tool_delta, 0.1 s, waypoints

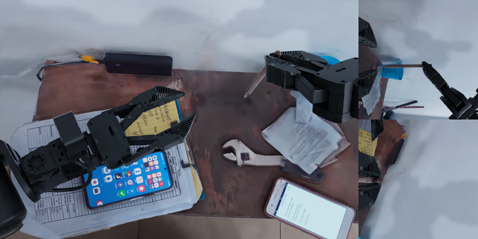R 144 567 285, -50 62 60, 86 26 44, 9. L 13 648 240, 89 6 45, 45 0 -89, 40. Camera 775, 0 95 32, 100 0 0

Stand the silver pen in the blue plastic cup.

R532570448487500486491 L516500443500499500500
